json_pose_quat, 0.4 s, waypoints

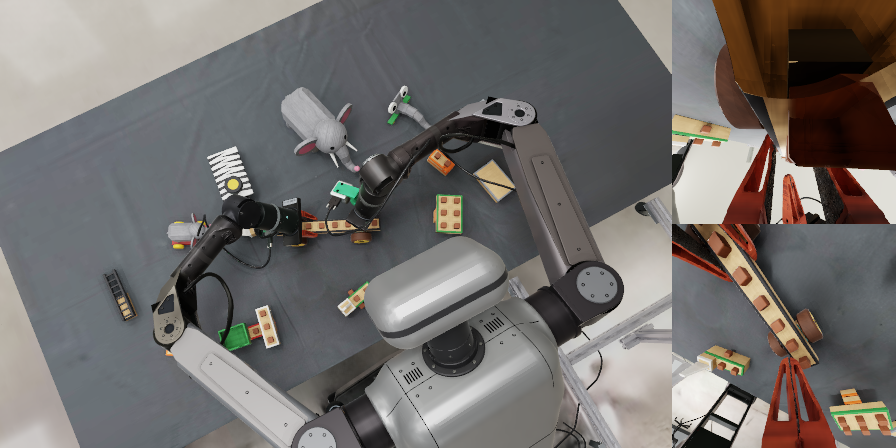R 342 -43 106, -8 17 -98, 47 -86 -19, 0. L 397 64 55, -28 -55 -79, 89 -45 0, 31. Camera 151 139 1281, 18 -10 -98, -49 -87 0
{"right": {"position": [0.342, -0.043, 0.106], "rotation": [0.093, -0.965, -0.244, 0.020], "gripper": 0.000}, "left": {"position": [0.397, 0.064, 0.055], "rotation": [0.170, 0.806, 0.495, -0.276], "gripper": 0.031}}

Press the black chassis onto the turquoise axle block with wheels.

{"right": {"position": [0.340, -0.067, 0.117], "rotation": [0.095, -0.966, -0.240, 0.017]}, "left": {"position": [0.396, 0.055, 0.062], "rotation": [0.171, 0.804, 0.499, -0.276], "gripper": 0.018}}
